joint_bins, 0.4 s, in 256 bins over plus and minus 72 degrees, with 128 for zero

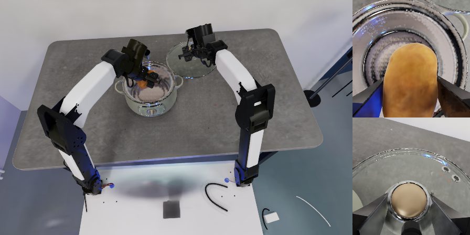R joints 19 111 103 -33 1 0, 523 -129 202, 69 22 -69, 31 -95 1, 46. L joints -32 104 102 -58 -2 0, 387 69 196, 41 -23 -88, -51 -86 -2, 55. Camera -148 -31 867, 46 -1 -89, -5 -100 -1

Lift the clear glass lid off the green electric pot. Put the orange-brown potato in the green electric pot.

128 128 128 128 127 128 0 131 135 137 125 128 127 42
